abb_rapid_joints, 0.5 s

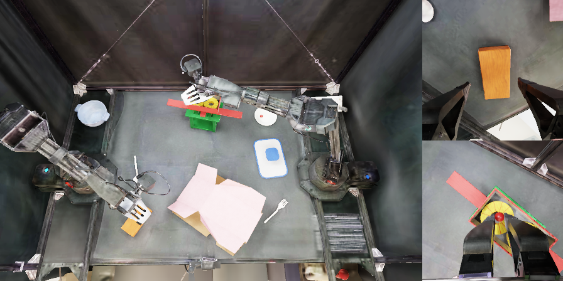R joints -21 25 -26 -20 68 43, 263 37 191, 43 25 -87, 49 -87 -1, 11. L joints -33 -10 43 1 59 -89, -142 259 73, 1 1 -100, -58 -81 -1, 69. Camera -308 4 1033, 42 -2 -91, -2 -100 1
T_ROB_R: MoveAbsJ [-20.7,25.3,-25.6,-19.6,67.9,43.3], vmax, fine, tool0;
T_ROB_R: g_MoveTo 10.8;
T_ROB_L: MoveAbsJ [-33.3,-10.1,43.2,0.8,58.7,-89.4], vmax, fine, tool0;
T_ROB_L: g_MoveTo 69.4;

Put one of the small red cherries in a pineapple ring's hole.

T_ROB_R: MoveAbsJ [-20.2,24.9,-24.3,-19.9,67.2,43.6], vmax, fine, tool0;
T_ROB_R: g_MoveTo 0.0;
T_ROB_L: g_MoveTo 69.8;
